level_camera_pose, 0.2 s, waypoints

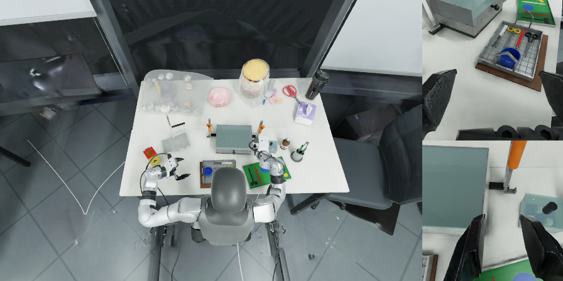R 240 1041 533, 0 61 79, 100 -1 1, 34. L -138 1045 414, 83 42 38, 41 0 -91, 84. Camera 1160, -1 88 48, 100 1 0
R560760383500561579600499501034 L466761354583542538541500409084

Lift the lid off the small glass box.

R568761386503561579600500496034 L466761354583542537541500409085
